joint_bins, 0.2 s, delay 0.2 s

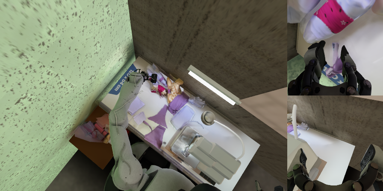R joints -95 -69 148 -118 -13 -48 72, 359 -441 336, 89 38 -25, 40 -92 1, 121. L joints 30 -45 -24 -34 85 -40 -1, 548 517 29, 45 -2 -89, -81 -42 -40, 32. Camera 218 303 1330, 15 10 -98, 57 -82 0

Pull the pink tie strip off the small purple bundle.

128 128 128 128 128 128 128 255 128 125 129 133 129 129 131 63
